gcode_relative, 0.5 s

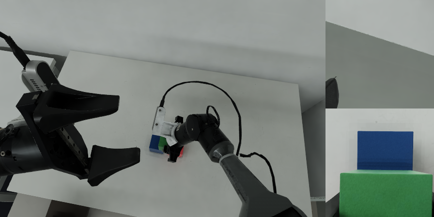R 328 0 65, -1 35 -94, 100 -2 -2, 48. L 210 51 510, 30 -95 11, 32 21 92, 87. Camera 144 -14 749, 41 7 -91, 18 -98 0

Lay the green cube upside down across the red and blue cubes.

T1 G91 G1 X0.6 Y0.5 Z-0.1 A0.0 B-0.4 C-0.1 S5.7
T2 G91 G1 X0.0 Y0.0 Z0.0 A0.0 B0.1 C0.1 S88.6
